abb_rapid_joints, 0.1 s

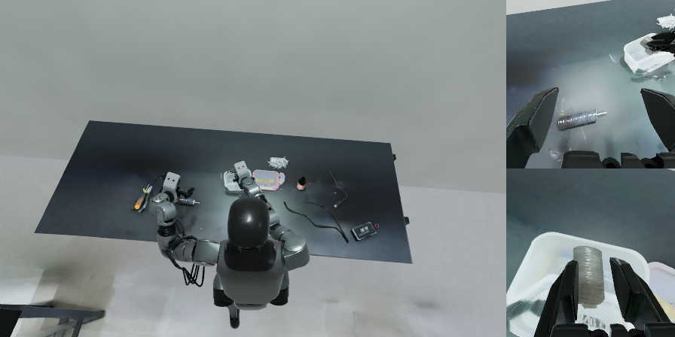R joints -74 19 -10 56 -11 36 0, 419 68 61, 70 31 -64, 41 -91 0, 28. L joints -23 53 36 -24 -4 82 -67, 290 285 190, 74 -30 -60, -34 -94 4, 82. Camera -183 3 1197, 49 0 -87, 3 -100 2
T_ROB_R: MoveAbsJ [-74.4,18.6,-10.0,55.8,-10.5,36.2,0.4], vmax, fine, tool0;
T_ROB_R: g_MoveTo 28.1;
T_ROB_L: MoveAbsJ [-22.7,53.4,36.1,-24.3,-4.4,81.6,-67.2], vmax, fine, tool0;
T_ROB_L: g_MoveTo 81.7;

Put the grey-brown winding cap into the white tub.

T_ROB_R: MoveAbsJ [-74.3,18.4,-9.9,61.2,-10.5,35.8,0.5], vmax, fine, tool0;
T_ROB_R: g_MoveTo 0.0;
T_ROB_L: g_MoveTo 81.8;
